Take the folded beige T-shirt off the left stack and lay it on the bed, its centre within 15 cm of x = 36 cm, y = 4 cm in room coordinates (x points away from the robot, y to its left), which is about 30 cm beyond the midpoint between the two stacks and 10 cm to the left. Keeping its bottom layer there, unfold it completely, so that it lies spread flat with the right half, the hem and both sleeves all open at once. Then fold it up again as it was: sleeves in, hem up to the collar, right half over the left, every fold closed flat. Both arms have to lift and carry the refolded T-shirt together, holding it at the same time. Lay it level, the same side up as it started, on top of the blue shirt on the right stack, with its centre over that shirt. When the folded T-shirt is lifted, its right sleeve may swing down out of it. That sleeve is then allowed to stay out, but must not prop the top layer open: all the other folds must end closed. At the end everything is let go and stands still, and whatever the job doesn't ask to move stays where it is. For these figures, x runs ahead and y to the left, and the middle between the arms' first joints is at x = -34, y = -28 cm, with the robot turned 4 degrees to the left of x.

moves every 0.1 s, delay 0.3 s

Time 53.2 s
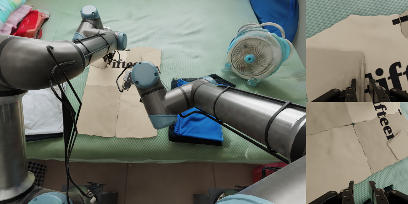C563 R491668350502593538540465584030 L425700419500600501594500466026

L500505499
L500500500
hold
L500499499
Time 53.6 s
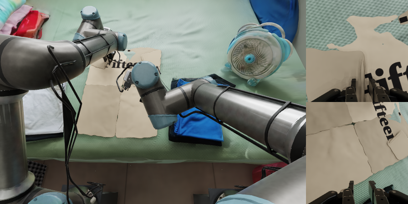C563 R491668350502593538540465584030 L425701419500600501594500466026

L500498499
hold
L500499500500500500474
L500500500500500500474
L500500500500500500474
hold
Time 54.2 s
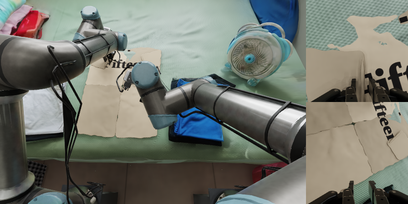C563 R491668350502593538540465584030 L425701419500600501594500466026

L499499500500500500488
L499499500500500500494
L499499500500500500495
L499499500500500500495
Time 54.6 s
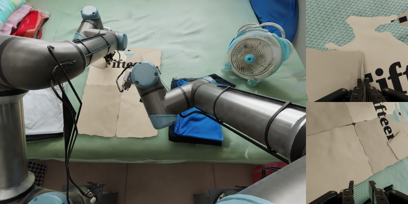C563 R491668350502593538540465584030 L425701419500600501594500466006

L499495500500500495495
L499491500500500491495
L497481500499500480495
L495472500499500471495
L492465501499500463495
L489461501499500459495
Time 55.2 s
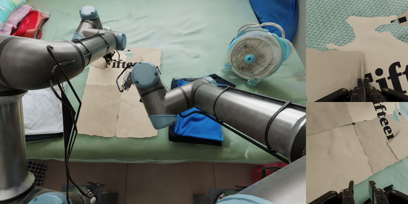C563 R491668350502593538540465584030 L425700419505600500594495466005

L485460502499500456495
L482461502499500455495
L478464502498500454495
L475466502498499454495
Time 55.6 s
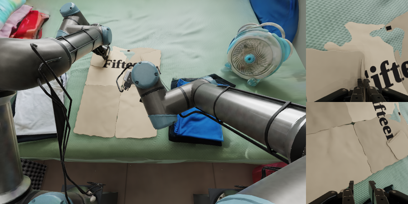C563 R491668350502593538540465584030 L423692419535594499588467466005

L471469502498499454495
L469471503499499454495
L466475503499499454495
L464478503499499454495
